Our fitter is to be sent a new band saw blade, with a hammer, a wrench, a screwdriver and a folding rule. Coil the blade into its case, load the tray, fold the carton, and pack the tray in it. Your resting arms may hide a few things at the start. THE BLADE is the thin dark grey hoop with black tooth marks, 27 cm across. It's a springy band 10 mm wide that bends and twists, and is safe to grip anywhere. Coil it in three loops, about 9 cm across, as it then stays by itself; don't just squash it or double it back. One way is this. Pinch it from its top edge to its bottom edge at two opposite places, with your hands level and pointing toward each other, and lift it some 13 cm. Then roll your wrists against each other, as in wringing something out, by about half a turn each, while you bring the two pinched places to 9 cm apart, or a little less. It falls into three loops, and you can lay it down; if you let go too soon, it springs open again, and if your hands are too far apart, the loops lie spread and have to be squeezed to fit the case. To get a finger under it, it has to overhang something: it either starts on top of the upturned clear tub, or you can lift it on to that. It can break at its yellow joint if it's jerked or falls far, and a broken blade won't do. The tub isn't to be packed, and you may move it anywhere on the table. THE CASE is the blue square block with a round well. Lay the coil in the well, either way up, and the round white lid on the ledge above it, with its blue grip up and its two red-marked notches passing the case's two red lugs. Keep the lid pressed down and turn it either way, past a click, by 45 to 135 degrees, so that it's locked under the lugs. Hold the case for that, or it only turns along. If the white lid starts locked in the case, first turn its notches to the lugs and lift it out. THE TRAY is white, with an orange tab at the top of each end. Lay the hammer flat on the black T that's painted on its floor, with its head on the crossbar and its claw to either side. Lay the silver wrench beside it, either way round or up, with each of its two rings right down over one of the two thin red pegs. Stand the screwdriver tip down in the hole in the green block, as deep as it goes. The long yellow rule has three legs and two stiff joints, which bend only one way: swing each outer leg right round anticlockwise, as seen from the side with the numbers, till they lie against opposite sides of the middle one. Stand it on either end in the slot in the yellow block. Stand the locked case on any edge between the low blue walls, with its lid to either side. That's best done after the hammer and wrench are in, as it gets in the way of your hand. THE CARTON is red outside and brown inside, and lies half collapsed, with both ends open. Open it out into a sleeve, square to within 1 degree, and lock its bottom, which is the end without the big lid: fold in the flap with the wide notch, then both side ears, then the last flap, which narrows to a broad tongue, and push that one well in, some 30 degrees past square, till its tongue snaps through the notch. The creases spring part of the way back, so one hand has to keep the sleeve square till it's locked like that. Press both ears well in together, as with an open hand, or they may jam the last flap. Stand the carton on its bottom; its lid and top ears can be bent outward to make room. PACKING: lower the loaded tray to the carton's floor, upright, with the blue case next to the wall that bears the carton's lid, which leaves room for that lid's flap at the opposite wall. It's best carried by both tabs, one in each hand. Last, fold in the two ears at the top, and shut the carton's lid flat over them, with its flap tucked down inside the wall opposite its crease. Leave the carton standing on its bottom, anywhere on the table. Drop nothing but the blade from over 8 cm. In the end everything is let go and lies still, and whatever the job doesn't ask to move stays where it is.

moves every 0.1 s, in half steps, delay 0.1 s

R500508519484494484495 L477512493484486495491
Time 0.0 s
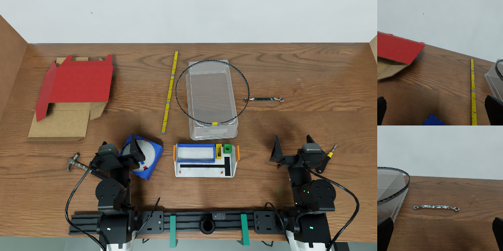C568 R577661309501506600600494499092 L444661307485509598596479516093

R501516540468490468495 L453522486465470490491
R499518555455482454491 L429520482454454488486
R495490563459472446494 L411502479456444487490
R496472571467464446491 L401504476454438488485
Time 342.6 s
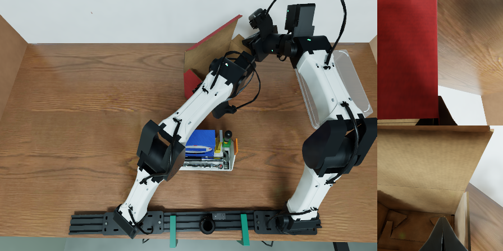C568 R542644385440555558570501572000 L507665351462582542425499434002

R492476488 L513502481488512496499
R493486492 L515502480490512495499
R497500497 L515502480490512495499
R499508498 L513502481488512496499
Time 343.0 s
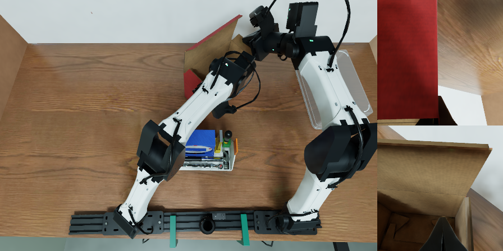C568 R541640383440553559570499571000 L507665351462582542425499434002

R499508498 L513502481488512496499
R497506499 L513502481488512496499
R498506501 L515502480490512495499
R497504499 L515502480490512495499
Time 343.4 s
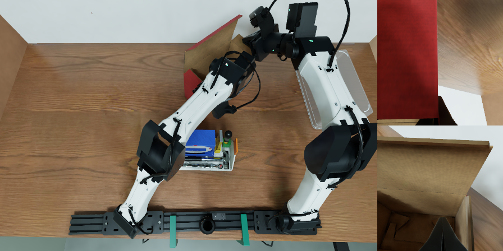C568 R541640383440554559570500571000 L507665351462582542425499434002

R498504501 L513502481488510496499
R498504501 L511502482488510496499
R498504501 L513502483490510495499
R497504499 L513502483490510495499
R497504499 L513502483490510495499
R498504501 L513502483490510495499
R498504501 L513502483490510495499
R513508508497506491518 L513502483490510495499
R527510518493510479518 L511502484490510495499
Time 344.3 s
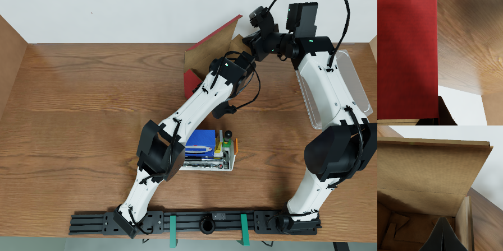C568 R541641383440554559571500571003 L507665351462582542425499434002

R538508532495514472531 L510502486490510495499
R543508547502516468519 L511502488492508494499
R536542545499514471510 L509502489492506494499
R526566540496510476500 L509504489492506494499
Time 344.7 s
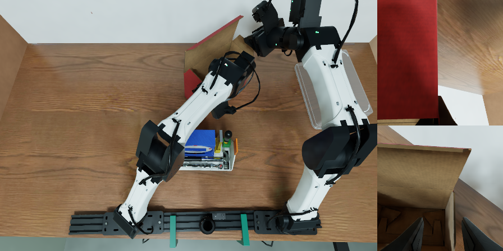C568 R546638385451562562575493566036 L507665351462583542424499435002

R511576532494506483500 L509502489492506494499
R501574527496502489500 L509502489492506494499
R496570520496500493500 L509502489492506494499
R496578514490498495493 L509504489492506494499
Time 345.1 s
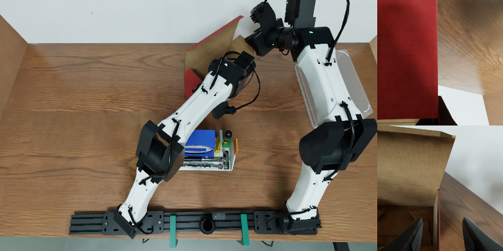C568 R548643389458563565577487562037 L507665350462583542424498435002

R496576512491498497493 L511504488492506494499
R494574513492498496500 L510504491494504496499
R495570510491498497500 L508502493494502496499
R494564508491498497495 L508504491495502497499
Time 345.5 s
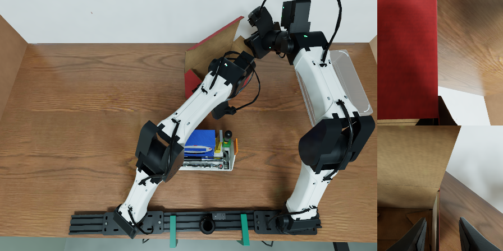C568 R548647390458563565577487562031 L508665350463583542423498436002

R495562510491498497495 L508504493494502496499
R495568510491498497500 L508502493494502496499
R494570513491498497500 L508502493494502496499
R495570510488498496500 L508504493494502496499
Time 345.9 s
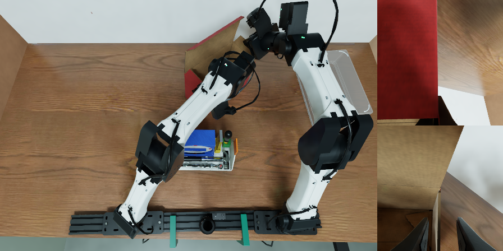C568 R547648391458563565577486562026 L508665350463583542423498436002

R496564508488500496500 L508502493494502496499
R498556507491500497500 L508502493494502496499
R499550504491500497500 L508502493494502496499
R499550504491498497500 L508502493494502496499
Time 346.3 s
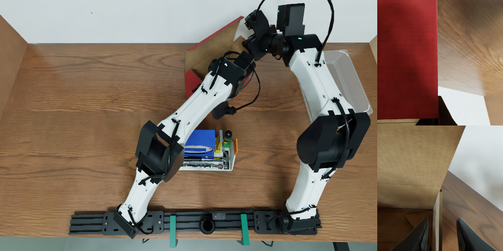C568 R547651391459564565577486563026 L508665350463583542423498436002

R499548504491498497500 L508502493494502496499
R499548504491498497500 L509504495497502497499
R499548504491498497500 L507504496
R499548504491498499500 L507504496
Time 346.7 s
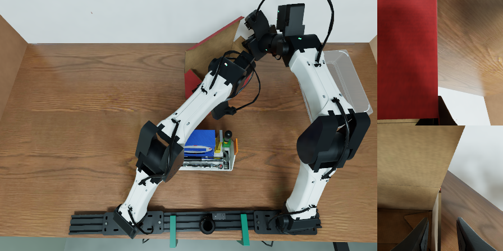C568 R547651391459564565577486563026 L508665350464584541423498436002

R499548504491498499500 L507504496
R499548504491498497500 L507506496
R499548504491498497500 L507506496
R499548504491498499500 L507506496
R499548504491498499500 L507506496
R499548504491498497500 L507506496
R499548504491498497500 L507506496
R499548504491498499500 L507506496
R499548504491498499500 L507504496
R499548504491498497500 L505504496
R499548504491498497500 L505506496
R499548504491498499500 L507506496
R499548504491498499500 L505504496
R499548504491498497500 L505504496
R499548504491498497500 L505504496
R499548504491498499500 L505504496
R499548504491498499500 L505504496
R499548504491498497500 L505504496
R499548504491498497500 L505504496
R499548504491498499500 L504504499
R499548504491498499500 L504504499
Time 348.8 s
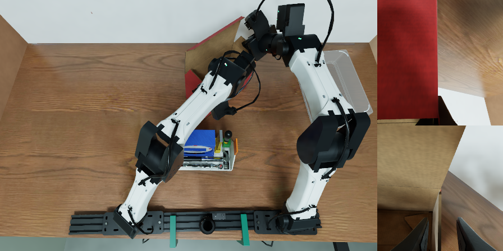C568 R547651391459564565577486563026 L508665349464584541423498436002

R499548504491498497500 L504504499
R501556502491498497500 L504504499
R500560500491498499500 L504504499
R501564497491498497500 L504504499
R501558496491498499500 L504504499
R503550497495498497500 L504504499
R503546495 L504504499
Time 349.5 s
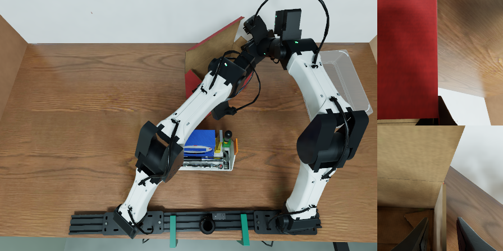C568 R547656391459565564577487563026 L508665349464584541423498436002

R503536495 L504504499
R504520499 L504504499
R503510501 L504504499
R503510501 L504504499
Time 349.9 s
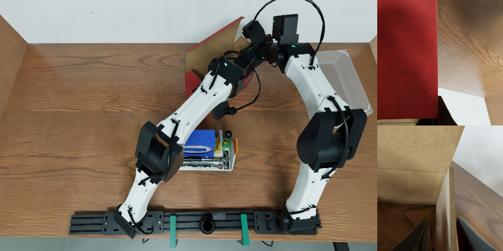C568 R547660390459567562577488563026 L508665349464584541423498436002

R503510501 L502504499
R503510501499498498474 L504504499
R503510501499498498474 L504504499
R502510499499498498493 L504504499
R494512496
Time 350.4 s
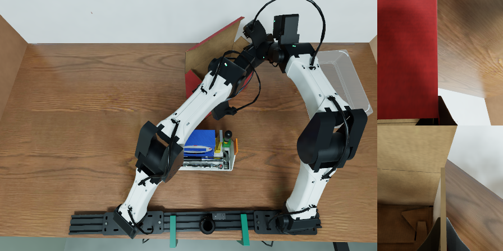C568 R548660391460566563577487562002 L508665349465584540423498436002

R494512496 L502504499
R495512497 L502504499
R495512497 L502504499
R494512496 L502504499
R494510496 L502504499
R494512496 L502504499
R495512497
R495510497
R494510496
R494510496 L502504499
R495510497
R495510497
R495510497
R495510497
R494510496
R495510497
R495510497
R495510497
R495510497
R495510497
R495510497
R495510497
R495510497
R495510497
R495510497
R495508497
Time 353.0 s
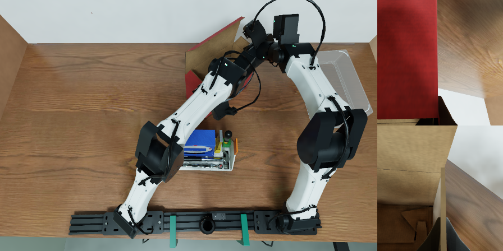C568 R548660391460566563577487562002 L508665349465584540423499436002

R495508497
R497508497
R497508497
R495510497 L500502500498502501529
R495510497 L500502500498502501529
R497510499 L495496504502496499517
R499510498495504504499 L494494506505492496500
R500510500495504504499 L496494506507490496500
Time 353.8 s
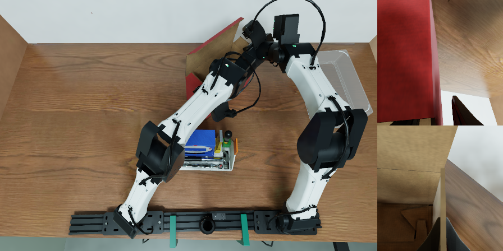C568 R547660390459566563575485565002 L509666348465585539420494441029

R500510500495506504499 L494494506507488496500
R500510500495506504499 L490472508507488496500
R500510500495506504499 L487452511507488496500
R502510499495506504499 L484428516511486494500
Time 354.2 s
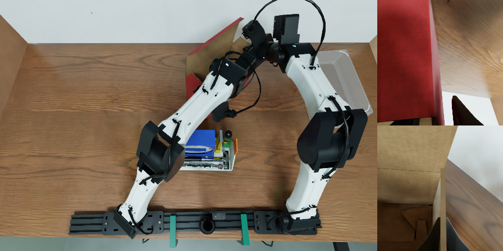C568 R547660390458566562574486565002 L509666348465586537419493442029

R505510503494508502499 L478408524517484494500
R505510503496508501499 L463408523524484496500
R503508503496506501499 L449420519526482496500
R503508503496506501499 L428436505523480499505
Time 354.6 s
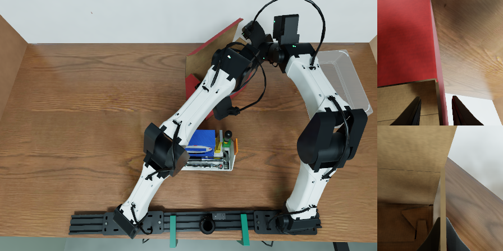C568 R547660390458566562574486566002 L510661346467589533418490444029

R503508503496506501499 L418430494527480498505
R503508503496506501499 L408420488528480497500
R503508503496506501499 L401420487528478497500
R511506507498508501499 L402416484527478498500
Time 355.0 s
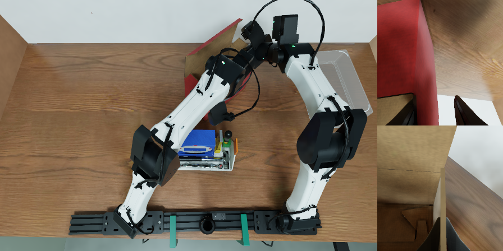C568 R545660389456566561574488566002 L507661342469589534416491446034

R518506511499510498499 L401408482525476500500
R532508515501512496499 L406386478527474499487
R544506519503514491499 L406370472527470498487
R556506503506528487499 L393378470535452484486
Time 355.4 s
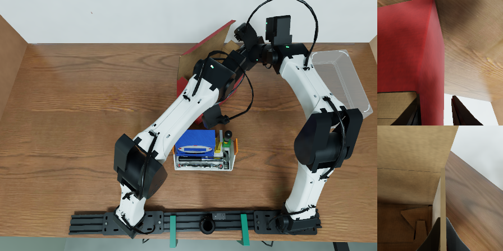C568 R537660386448565555570496571002 L502656338472589535416495446026

R576504487509544482499 L385384477545434470491
R590502466508558479499 L368396478553414455490
R592498455507566477499 L357406482558398447493
R586498448505568477499 L363418486558390441493
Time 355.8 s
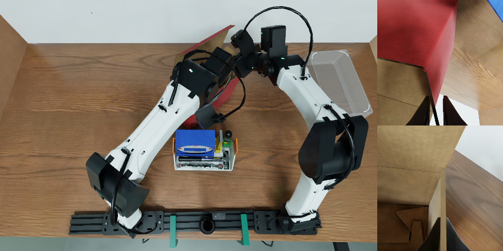C568 R535660379452564560576496565002 L496647333483590540428516433011

R578498443504568480499 L367428487555386437500
R571498441504568482499 L386436492549382433493
R572494438504574486499 L396438505551370424492
R567494436501578491499 L418438519551358412491
